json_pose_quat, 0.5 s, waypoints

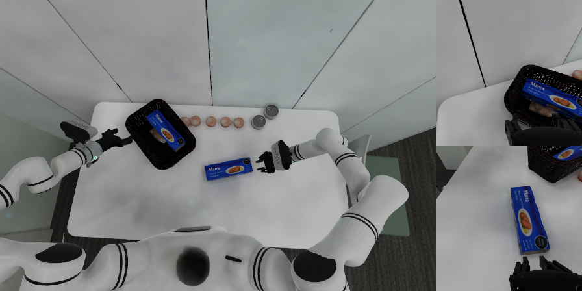R 295 -219 62, -8 54 -83, 99 14 0, 20. L 383 334 170, 62 -24 -75, -36 -93 1, 61. Camera 122 -55 958, 28 2 -96, 3 -100 -1
{"right": {"position": [0.295, -0.219, 0.062], "rotation": [0.219, -0.627, -0.724, -0.187], "gripper": 0.020}, "left": {"position": [0.383, 0.334, 0.170], "rotation": [0.069, 0.919, -0.169, 0.349], "gripper": 0.061}}

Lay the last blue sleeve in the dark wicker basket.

{"right": {"position": [0.283, -0.222, 0.061], "rotation": [0.223, -0.608, -0.740, -0.183], "gripper": 0.019}, "left": {"position": [0.373, 0.353, 0.171], "rotation": [0.069, 0.917, -0.174, 0.352], "gripper": 0.062}}
